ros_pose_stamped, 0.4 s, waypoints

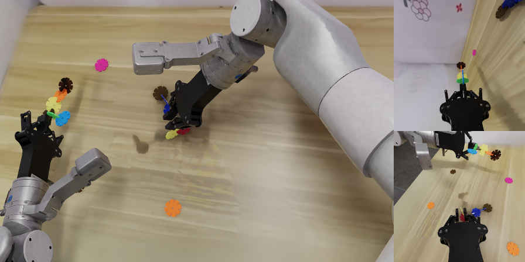R 383 0 77, -32 70 -64, 94 34 -10, 14. L 369 241 110, 94 21 -26, -21 -22 -95, 1. Camera 142 -219 713, 32 25 -92, 8 -97 -23
right_pose: {position: {x: 0.3828, y: 0.0004, z: 0.0773}, orientation: {x: -0.537, y: -0.728, z: -0.208, w: 0.371}}
right_gripper: {position: 0.0141}
left_pose: {position: {x: 0.3693, y: 0.2405, z: 0.1104}, orientation: {x: -0.660, y: 0.439, z: -0.420, w: 0.442}}
left_gripper: {position: 0.0012}

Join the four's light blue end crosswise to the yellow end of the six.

right_pose: {position: {x: 0.3891, y: -0.0042, z: 0.0677}, orientation: {x: -0.489, y: -0.791, z: -0.177, w: 0.322}}
right_gripper: {position: 0.0154}
left_pose: {position: {x: 0.3714, y: 0.2472, z: 0.1083}, orientation: {x: -0.636, y: 0.454, z: -0.383, w: 0.493}}
left_gripper: {position: 0.0000}
